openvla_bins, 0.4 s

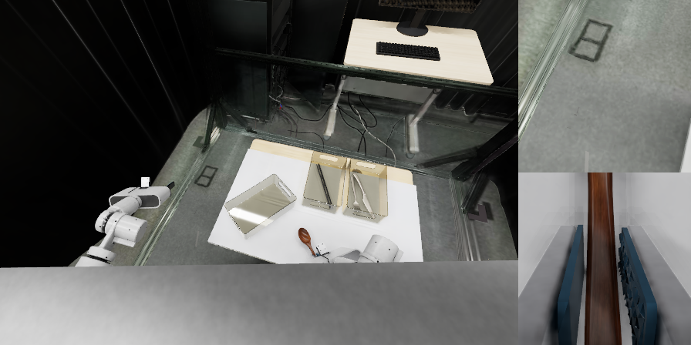R 207 308 817, -12 22 97, 93 -31 19, 14. L -396 50 891, 1 -24 97, 100 -4 -2, 94. Base. Camera 887, -3 -56 -83

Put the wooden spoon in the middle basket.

127 111 110 129 128 128 0 128 128 128 128 128 128 255 128 128 128
